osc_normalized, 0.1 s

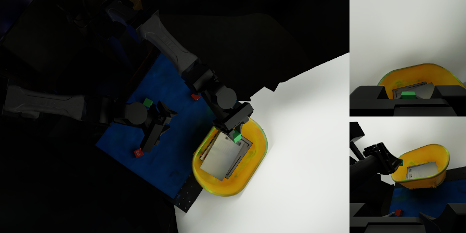R 462 7 222, 79 34 -51, 8 -89 -45, 51. L 666 88 200, 89 -28 -37, -29 -96 3, 26. Camera 517 -55 1066, -6 9 -99, 83 56 0

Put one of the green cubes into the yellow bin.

[-0.058, 0.016, -0.020, -0.029, 0.011, 0.013, -0.58, 0.010, -0.007, -0.080, 0.002, 0.015, -0.002, 1.00]
